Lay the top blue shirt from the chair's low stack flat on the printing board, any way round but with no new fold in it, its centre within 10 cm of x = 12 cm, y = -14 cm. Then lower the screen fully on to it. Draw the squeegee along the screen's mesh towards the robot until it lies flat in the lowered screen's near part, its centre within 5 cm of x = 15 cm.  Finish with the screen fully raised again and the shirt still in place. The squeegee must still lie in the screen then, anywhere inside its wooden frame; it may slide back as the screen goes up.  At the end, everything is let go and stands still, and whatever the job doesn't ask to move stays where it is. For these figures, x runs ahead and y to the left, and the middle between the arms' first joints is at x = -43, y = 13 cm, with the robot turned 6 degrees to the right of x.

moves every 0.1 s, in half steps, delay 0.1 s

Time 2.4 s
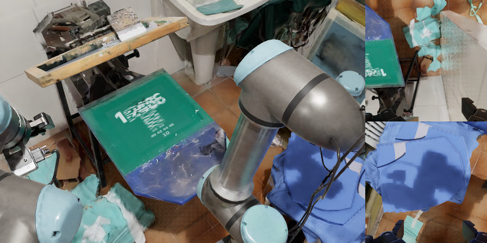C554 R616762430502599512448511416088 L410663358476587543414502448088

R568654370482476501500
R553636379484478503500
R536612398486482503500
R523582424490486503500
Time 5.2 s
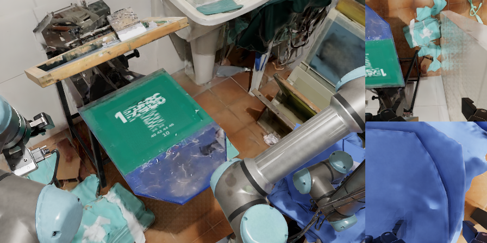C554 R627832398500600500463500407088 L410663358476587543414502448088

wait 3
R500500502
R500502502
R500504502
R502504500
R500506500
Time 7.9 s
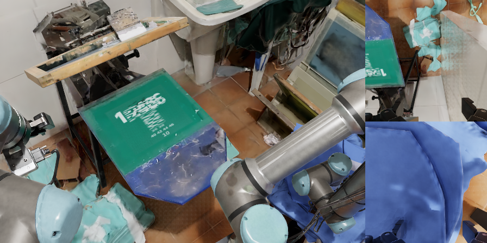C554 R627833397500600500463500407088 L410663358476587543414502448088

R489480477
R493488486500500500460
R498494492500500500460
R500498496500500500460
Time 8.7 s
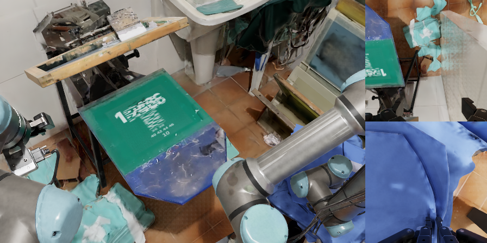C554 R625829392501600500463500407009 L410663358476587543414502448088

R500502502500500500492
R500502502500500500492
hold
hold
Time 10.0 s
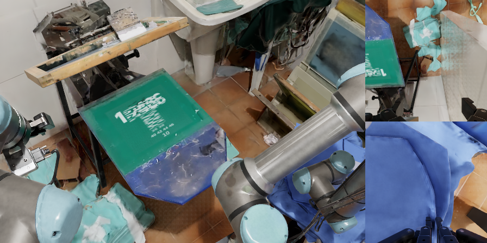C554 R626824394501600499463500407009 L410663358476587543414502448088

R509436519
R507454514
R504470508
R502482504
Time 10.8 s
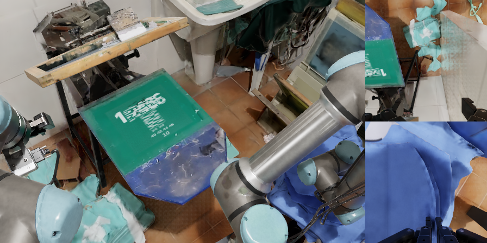C554 R627815397501600500463500407009 L410663358476587543414502448088

hold
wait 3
R500478502
R502456506
R505420510
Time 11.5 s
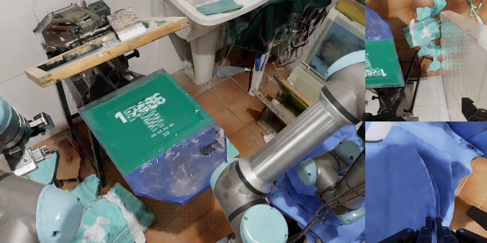C554 R627814397501600500463500407009 L410663358476587543414502448088

R505390514
R507362518
R507340522
R507326524
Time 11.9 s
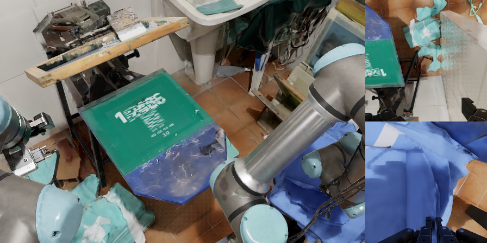C554 R628802398501600500463500407009 L410663358476587543414502448088

R510318525
R507360520
R505358518
R507354518
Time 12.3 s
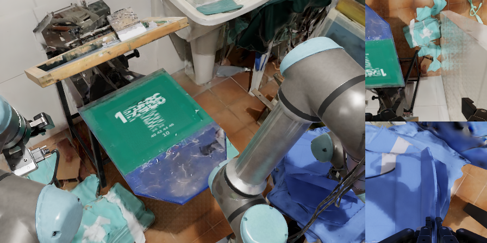C554 R629782401501600500463500407009 L410663358476587543414502448088

R507338522
R509326523
R509316523
R505358518
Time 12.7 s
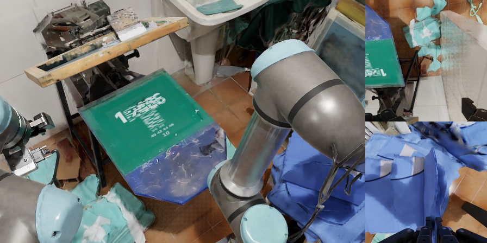C554 R630764403501600499463500407009 L410663358476587543414502448088

R505356518
R505352520
R507338522
R509332523
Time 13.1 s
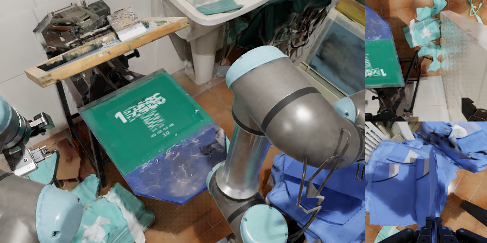C554 R631748405501600499463500407009 L410663358476587543414502448088

R507332522
R507350520
R505368518
R503406512
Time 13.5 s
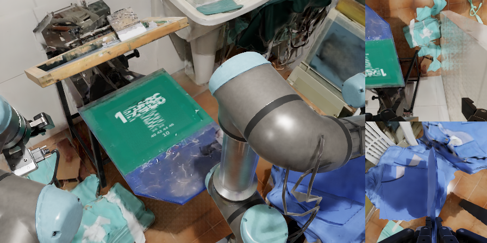C554 R632727408501600499463500407009 L410663358476587543414502448088

R500440508
R500466506
R500482504
R500490502
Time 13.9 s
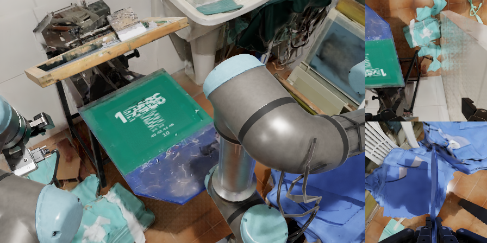C554 R633718409501600499463500407009 L410663358476587543414502448088

R500494502
R500496502
hold
hold
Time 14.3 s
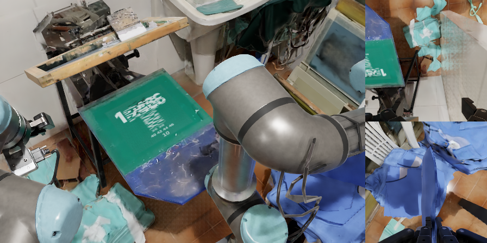C554 R633717409501600500463500407009 L410663358476587543414502448088

hold
R496502502
R489506513
R478510529500502500492
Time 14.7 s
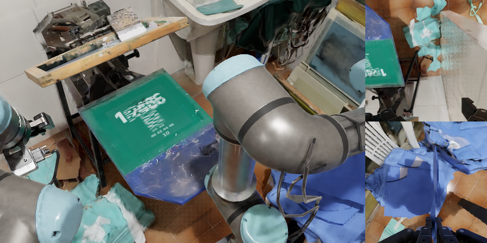C554 R633717409501600500463500407009 L410663358476587543414502448088

R463516550
R444524572502506500492
R423532591502506500492
R400538608502508500492
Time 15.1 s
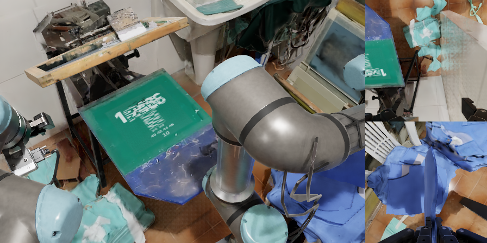C554 R629718415501600500462500408009 L410663358476587543414502448088

R377544624502510500492
R352550633502510500492
R326554639504512500492
R300558640504512500492
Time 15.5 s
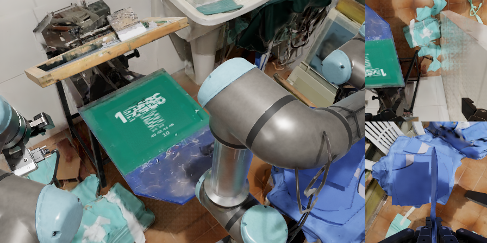C554 R615723429502600501459502409009 L410663358476587543414502448088

R274562636504512500492
R320550601502510502492
R301554594502510502492
R281556584504512502492
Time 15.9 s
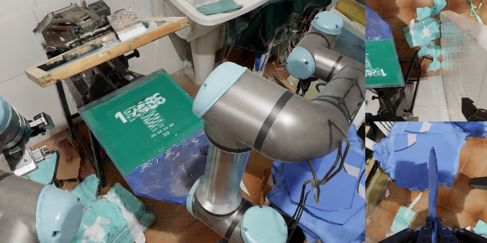C554 R591729445502600503454503411009 L410663358476587543414502448088

R244564580504512502492
R291552559504510502492
R266556546504510504492
R247560532502512504492
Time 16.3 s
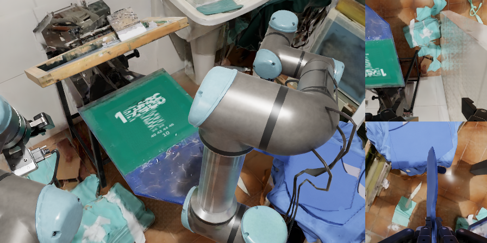C554 R565735455502600504450505413009 L410663358476587543414502448088

R297548518502510504492
R268554506502510504492
R249558487502512504492
R297548484502510504492
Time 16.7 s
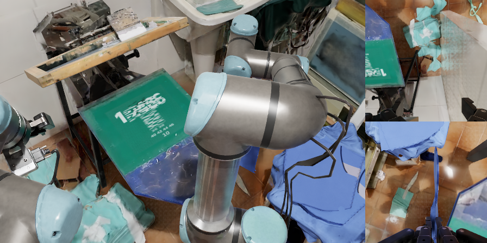C554 R538741459500600506446505416009 L410663358476587543414502448088

R271554466502510504492
R256558447500512506492
R305548452500508504492
R285552433500510506492
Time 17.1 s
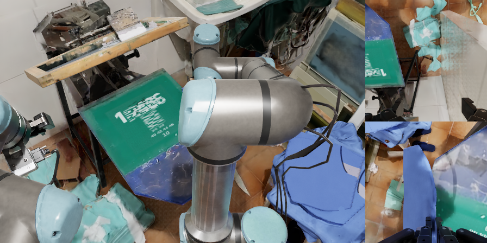C554 R510747456499600507442505418009 L410663358476587543414502448088

R278554413500510506492
R261558390500510506492
R312548407500508504492
R315548393498508506492
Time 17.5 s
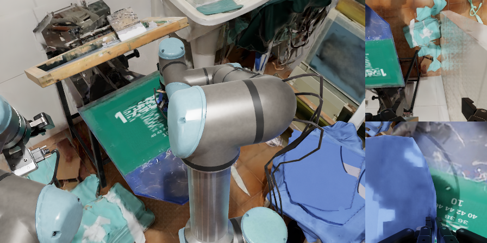C554 R484752447497600508439504421009 L410663358476587543414502448088

R322548383498510506492
R322550369498510506492
R325550358498510506492
R341546359498508504492
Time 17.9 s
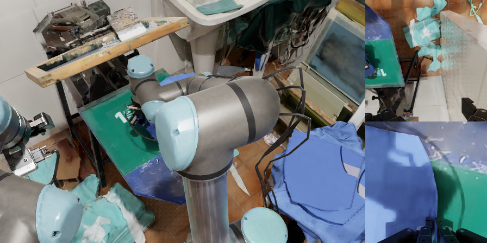C554 R462758434495600508436503423009 L410663358476587543414502448088

R364542368498508504492
R389536383498506504492
R416530405498506502492
R442524429
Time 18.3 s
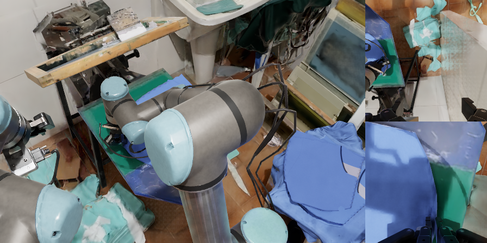C554 R445762420493599508434501425009 L410663358476587543414502448088

R463518454
R480512471
R491510485
R498508492
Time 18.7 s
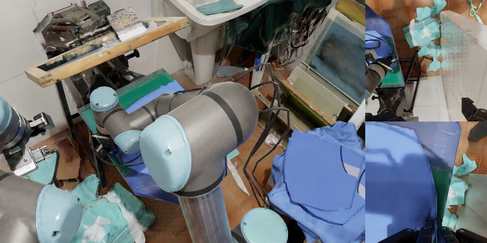C554 R438764412493599507432500426009 L410663358476587543414502448088

R500506494
R502506496
R502504498
R502504498
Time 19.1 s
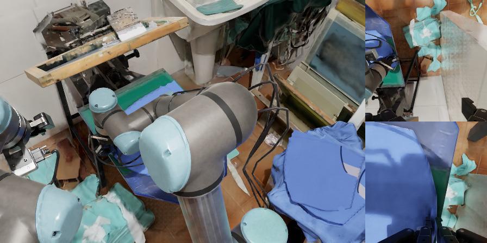C554 R438764411493599507432500427009 L410663358476587543414502448088

hold
hold
hold
R500498500500500502538
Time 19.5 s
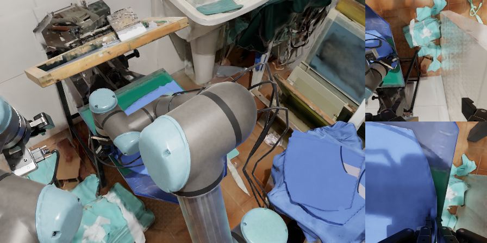C554 R438765411493600507432500427009 L410663358476587543414502448088

R500498500500500502538
R500496500500500502538
R500492502500500500538
R502470500500500500534
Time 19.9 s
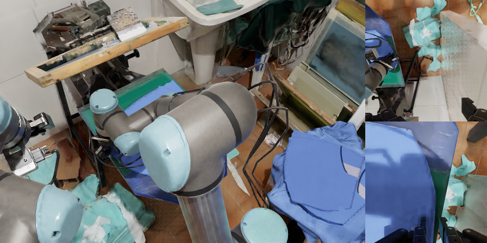C554 R438765410493600507432500426031 L410663358476587543414502448088

R504448496500500500518
R518416497500500500520
R532390498502500500520
R554378505502490504515
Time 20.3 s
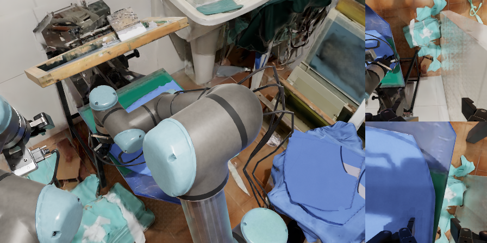C554 R439761410493600506432500426057 L410663358476587543414502448088

R573372512504478506514
R591366518505470510508
R606364522505466510507
R614360523507464510506
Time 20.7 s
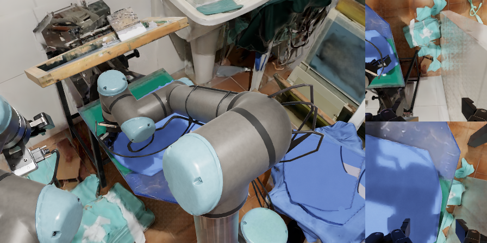C554 R447745411490599507438499422071 L410663358476587543414502448088

R587392519504474508506
R591390518504474508500
R593386520504472508506
R604374522504470508500
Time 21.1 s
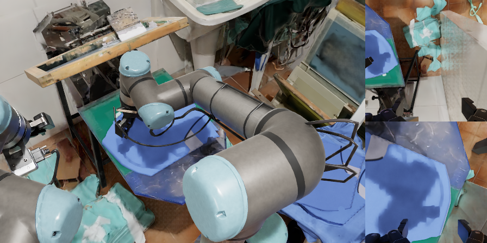C554 R458732414486599507447499415077 L410663358476587543414502448088

R612362525507468510506
R587392521504474508506
R591388520504474508500
R591388520504474508506
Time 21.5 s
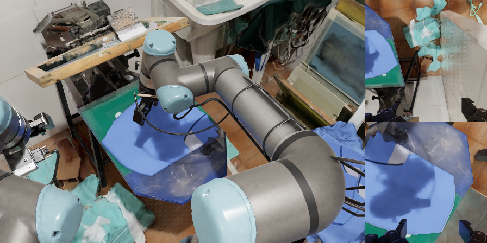C554 R471716417481598507459499409082 L410663358476587543414502448088

R600378522504472508500
R596382522504472508505
R589388521504474508505
R565418514504480506500
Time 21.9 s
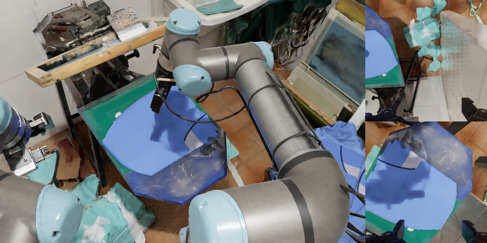C554 R481704419478597506468499405086 L410663358476587543414502448088

R543446509504488504500
R522468505502494502500
R512482501
R504490502
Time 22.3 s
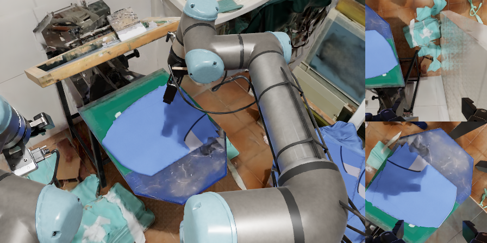C554 R489695421475597506476500403088 L410663358476587543414502448088

R502494500
R500496500
hold
hold
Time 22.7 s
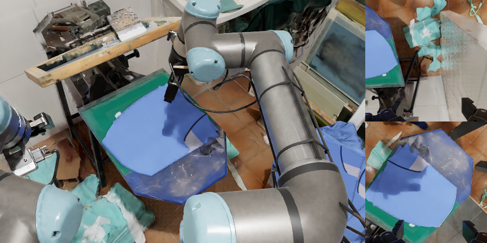C554 R489694421475597506476500403088 L410663358476587543414502448088

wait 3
L502496508
L506488530496498498500
L512478565492498496500
L519468609488496495500
L522468655484494493500
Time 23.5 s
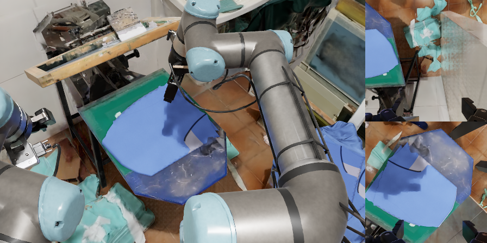C554 R489694421475597506476500403088 L410662361476587542415501448088

L522476697481492491500
L516496733479492489500
L508520756477490487500
L500526702481494489500
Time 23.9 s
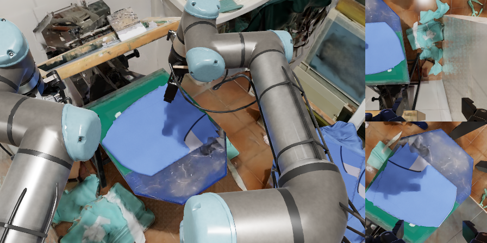C554 R489694421475597506476500403088 L413659379477591536416500446088

L491546705483492489500
L482564699483494489500
L476578696483492489500
L473582678485494489500
